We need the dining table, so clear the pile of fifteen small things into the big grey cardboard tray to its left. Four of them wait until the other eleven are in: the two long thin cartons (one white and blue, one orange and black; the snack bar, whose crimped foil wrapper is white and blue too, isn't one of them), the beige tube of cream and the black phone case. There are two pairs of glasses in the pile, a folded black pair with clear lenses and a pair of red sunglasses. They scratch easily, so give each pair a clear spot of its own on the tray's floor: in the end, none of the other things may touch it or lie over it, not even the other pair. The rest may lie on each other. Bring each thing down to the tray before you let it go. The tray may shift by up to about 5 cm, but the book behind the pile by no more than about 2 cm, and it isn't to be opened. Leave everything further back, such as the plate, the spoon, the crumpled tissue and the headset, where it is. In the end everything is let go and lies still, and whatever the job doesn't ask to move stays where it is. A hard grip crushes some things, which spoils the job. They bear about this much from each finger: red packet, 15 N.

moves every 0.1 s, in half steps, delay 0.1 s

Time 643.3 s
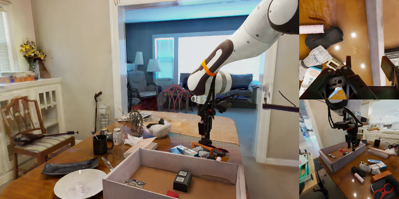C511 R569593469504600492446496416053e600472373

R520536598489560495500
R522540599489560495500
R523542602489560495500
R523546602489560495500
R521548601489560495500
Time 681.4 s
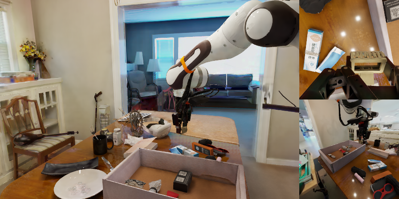C511 R543587483500600500435500424052e590478380

hold
hold
hold
R477502492501496498490
R458504482503492497490
R434506471503488497490
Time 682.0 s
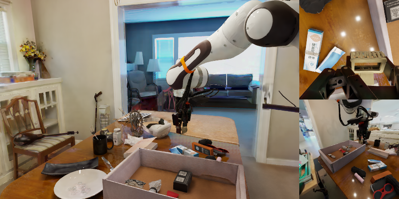C511 R542587482501600500437500423052e589478380

R415508465506486496490
R409510462506486496490
R408512462506486496490
R409514464506486496490
R410516467506488496490
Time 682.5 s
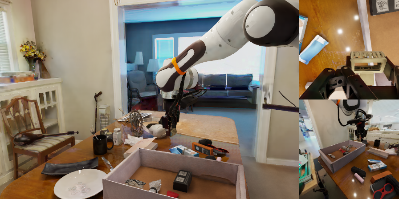C511 R527587475502600502446503416052e586478378

R428516479506492496490
R426518480505492498490
R420518483507490499490
R410518480508488497490
R423516486506492496490
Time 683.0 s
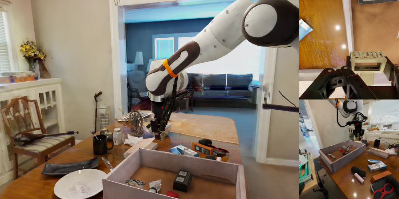C511 R514588467503600505455506411052e583479377

R421530487505492498490
R422546490505492498490
R418558488507490499490
R433552494505494498490
R448568504
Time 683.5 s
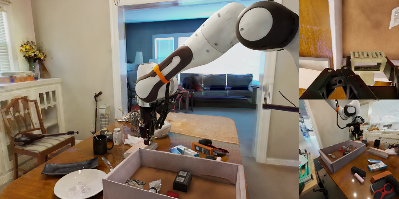C511 R502592462504600508463509407052e578481377

R461580514
R468596523
R474586524
R478592521
R481594518503506499490
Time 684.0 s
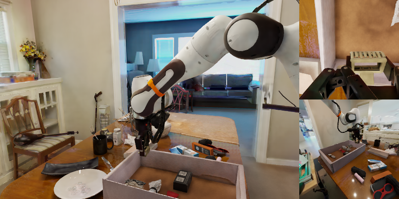C511 R497607461504600508465509407052e572487381

R484596517503506499490
R485580515503504499490
R485574515
R486564516504504500490
R486556516504506500490
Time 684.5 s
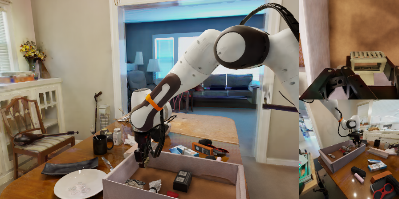C511 R497619461504600508465509407052e568492385

R486550516504506500490
R490544513503506499490
R493538512503504499490
R496534509503504499490
R496532509504504500490
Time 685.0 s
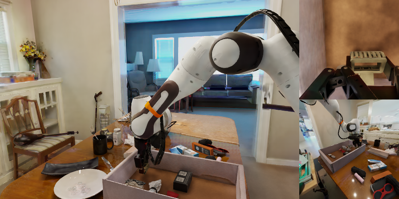C511 R496626461504600508465509407052e566496387

R497528507504504500490
R499528508504506500490
R499528506503506497490
R499524506503506497490
R499520508503504497490
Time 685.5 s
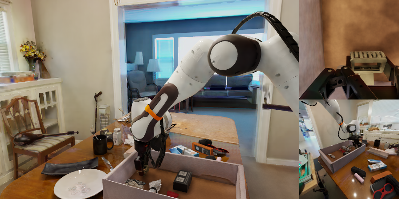C511 R496628461504600508465509407052e565497387

R498516510503504499516
R496514509504504500516
R496514509504504500516
R496514509503504499509
R499514506
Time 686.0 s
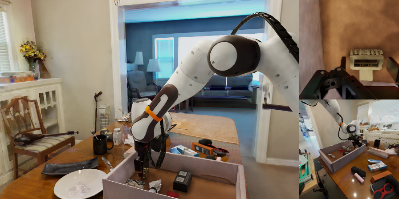C511 R496629461504600509465509407068e565497387

R498510505
R495506507
R496502505
R496498505
hold
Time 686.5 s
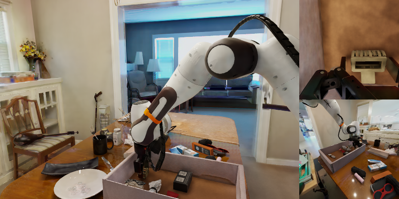C511 R496631462504599510464511407068e564499387

hold
hold
R502500496
R503500497
R502500496
R502500496
R502500496
R502500496
R502500496
R502500496
R502500496
R502500496
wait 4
R500474496
R499450493
R502412490
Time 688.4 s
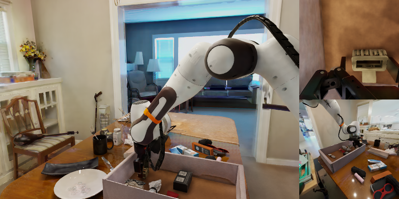C511 R496630462505599510463511408068e564498387

R504380486
R513350481
R521334477
R540346489500506500489
R555364504500514500489
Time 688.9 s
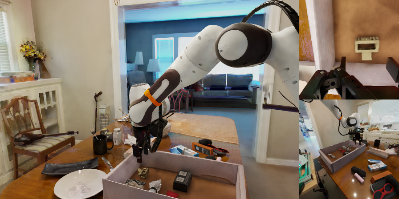C511 R496609463505599510462511408067e569490382

R570412531503526499492
R577452553503538499500
R565484550503536499500
R558500558503538499500
R551504564503538497500
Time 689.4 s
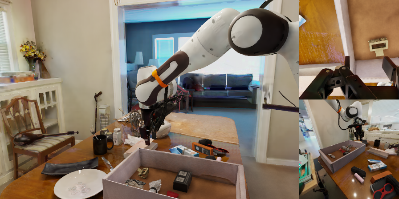C511 R506594469507599510448512416057e575484379

R543504567503536497500
R542506578503538497500
R544506585503542497500
R539506580503538497500
R541510586503540497500
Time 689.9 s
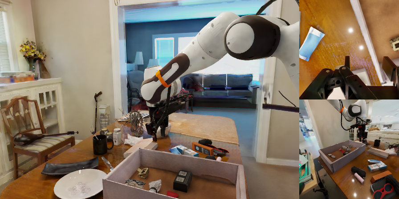C511 R516595480511599509430514430057e575486383

R543512587503542497500
R537514580503538497500
R541522581503538497500
R542528584503540497500
R543530582503538497500
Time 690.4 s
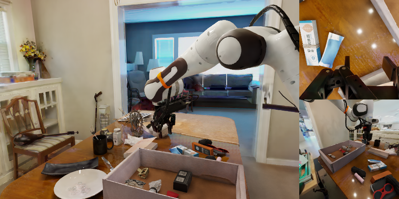C511 R525596493514599508416516449057e574492389

R542536579503536497500
R538538573502532496500
R533538565502528496500
R526534555502524496500
R520528548503520497500
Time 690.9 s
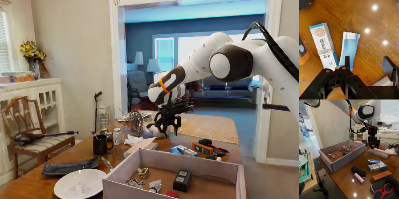C511 R533602503517598505408518466057e572500396

R513518536503514497500
R511514531503512499500
R510510526503512499500
R512510527501512498500
R514512528501510498500
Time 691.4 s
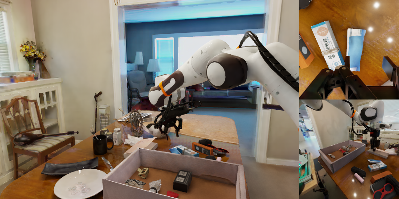C511 R535606508518598504405519474057e572505400

R516514529501510498500
R516516529503510499500
R514512523503508499500
R509508519503506499500
R506504516
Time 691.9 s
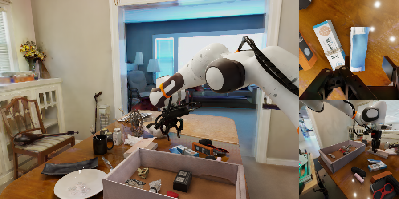C511 R537608510519598503404519478057e572508402

R504502515
R505502513
R505502513
R504502511
R504502506
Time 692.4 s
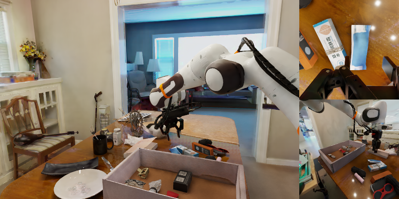C511 R537608511519598504404519479057e572508402

R503502503
hold
hold
hold
hold
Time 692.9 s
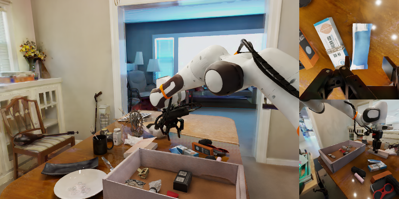C511 R537608512519598504404520479057e571510403

R500516504
R500534509
R505562509
R508582506
R506568507
R504564511
R502556510
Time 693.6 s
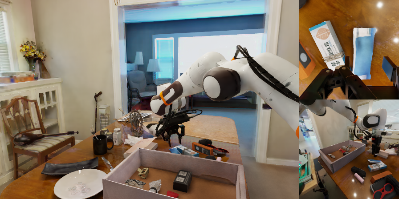C511 R539618512521598502404521480057e571514405

R500540511
R500538511
R500536509
R499536508
R496528509
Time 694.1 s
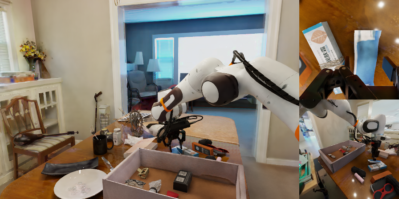C511 R541626512521598502404521480057e570518406

R497524507
R494522508
R494520508
R497520503
R498518499
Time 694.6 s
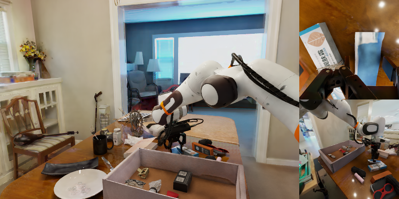C511 R542630512521598502404521480057e570519407

R500516496
R498512495
R498508495
R498506495
R497504497
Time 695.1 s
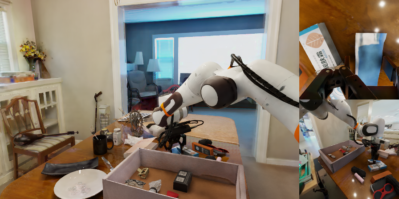C511 R542631512521598502404521480057e570520407

R497504497
R499504493
R498500490
R500496491
R499492493
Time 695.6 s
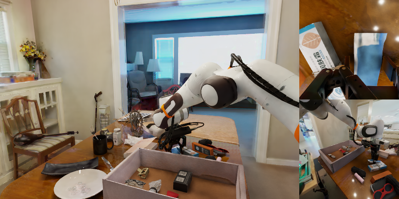C511 R542633512519598504404520480057e570520407

R502492496
R501494498
hold
hold
hold
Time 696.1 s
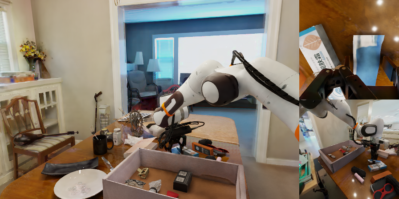C511 R541632511519598504404519480057e570518406

R501502503
R501502503
R501502503
R501502503
R501502503
R501502503
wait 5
R501502503500502500460
R501502503500502500460
R501502503500502500460
R499502502500500500460
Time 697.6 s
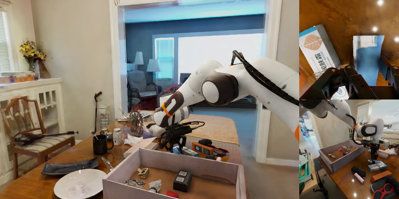C511 R542632511519598504404519479036e570518407

R499502502500500500465
R499502502500500500465
R499502502500500500465
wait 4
R496488498
R493474495
R490450493
R489428491
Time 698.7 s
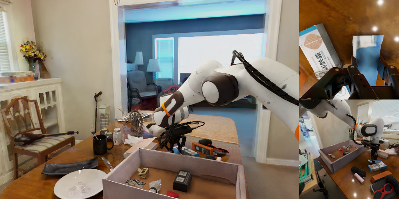C511 R542631512519598504404519479036e571517406

R491390485
R494360480
R498338469
R502328461
R504340432495506502490
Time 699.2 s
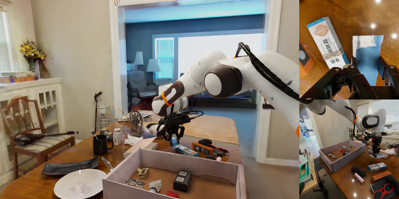C511 R539615513518598505404518480036e572510403

R504354406493510510490
R509392386492514514490
R510424378492516518490
R511448380492514518490
R508464392493514516490
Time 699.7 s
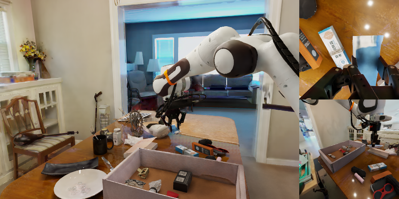C511 R538593504512599503402512483036e576495395

R505474415496510514490
R502478426499510513490
R499482436500508511490
R499482443500508511490
R497482446500508511490
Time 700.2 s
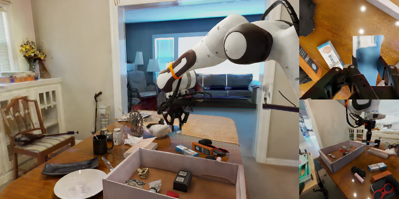C511 R538590494507600500401507487036e580487388

R496480448500508511490
R498480451500508511490
R496480450500508511490
R495482456500506509490
R497484462500506509490
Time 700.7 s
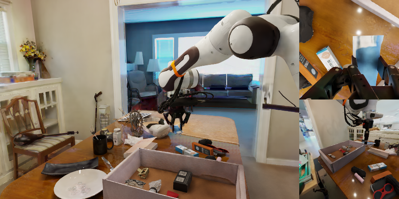C511 R538589490504600499401504489036e582484385

R497486468501506507490
R498488471501506507490
R497490472501504507490
R497490472501504507490
R499490473
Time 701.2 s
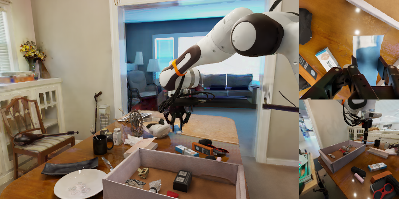C511 R538588488502600500401502490036e583483384

R503494479
R504500486
R504504495
R504506502
R502506505
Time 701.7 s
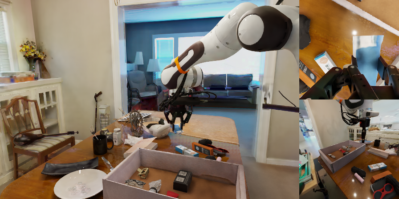C511 R538586485500600500400500491036e585480381

R499504506
R499502508
R499502508
R497502507
R497502507
R497502507
R497502507
R497502507
R498502505
R498500505
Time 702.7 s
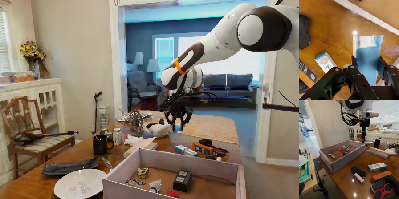C511 R538587485500600500400500491036e585480381

hold
hold
hold
hold
R502500496
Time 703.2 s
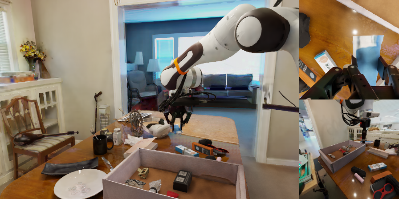C511 R538587486500600500400500491036e584480381

R502500477499504497490
R500502456499506497490
R499502428498512495490
R502502400499514493490
R507498394501514494490
R511494385502516495490
R515492382502516495490
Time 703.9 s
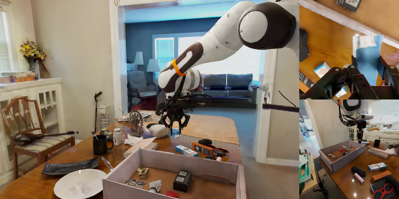C511 R535589476503600498400503498036e584478377

R516494378503516493490
R518494405504512495490
R515494406504512495490
R514496403504514495490
R512498392504516495490
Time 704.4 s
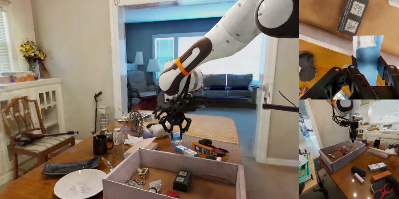C511 R534589460506600497400507507036e589473369

R511498411505510498490
R511496406505510498490
R510496402506512496490
R511496391504514495490
R509496410503510497490
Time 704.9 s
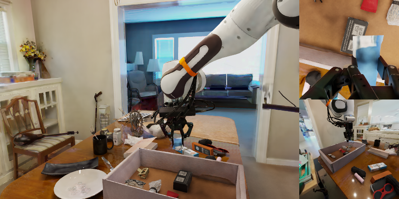C511 R534590445509599496402510516036e593470363

R510496408503510497490
R513496405504512495490
R513496395505514493490
R513496412504510495490
R514494408504510495490
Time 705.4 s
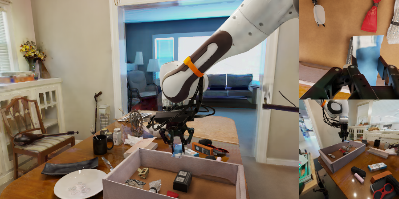C511 R532591430511599495404512524036e598468357

R516494404502512495490
R518496394503514493490
R519496412503510493490
R520514415503510493490
R522532420503510493490
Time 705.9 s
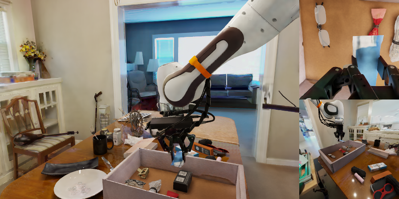C511 R530591415512599493406514532036e601466353

R522548420502512495490
R515568441503508497490
R507582464
R503596484
R501578492
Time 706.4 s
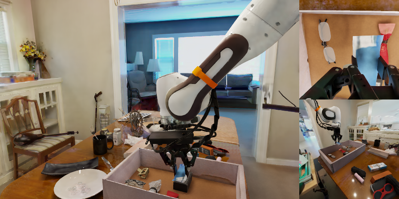C511 R531602406514599493408516537036e599467353

R501584494
R501584494
R503586493
R504570491
R505562489
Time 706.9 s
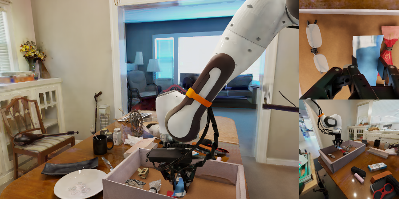C511 R531616406515599493408516537036e590469358

R504552491
R502544490
R502538490
R506532487
R506526485
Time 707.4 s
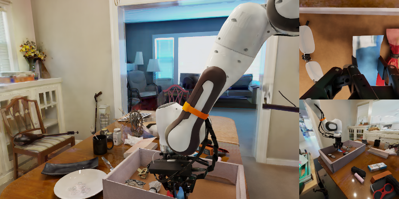C511 R532625406515599493408517537036e584472362

R507522484
R510520482
R510516482
R508514482
R507514484
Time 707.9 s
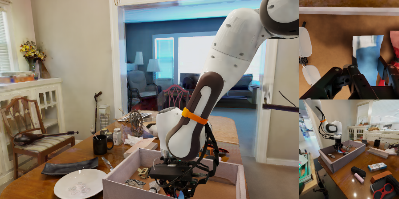C511 R532628406516599493409517537036e581474363

R506510485
R505508485
R505504485499500502514
R505502485499500502513
R505502485499500502513
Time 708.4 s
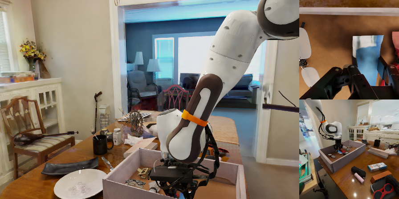C511 R532630406516599493409517537039e580474364

R505500485499500502506
R504500486
R505500489
R504498495
R503496499
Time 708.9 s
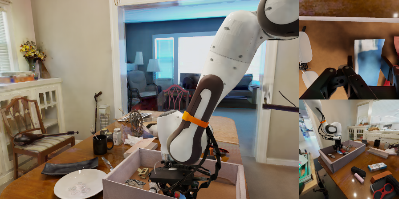C511 R533630404515599493408517536049e580474364

R502494501
R502492501
R500494500
R501496498
hold
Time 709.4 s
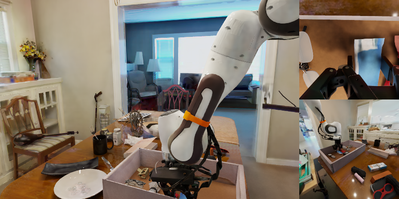C511 R533630404515599493408516537049e581474363

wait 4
R497478501
R495454502
R494420504
R495394507
R499364508
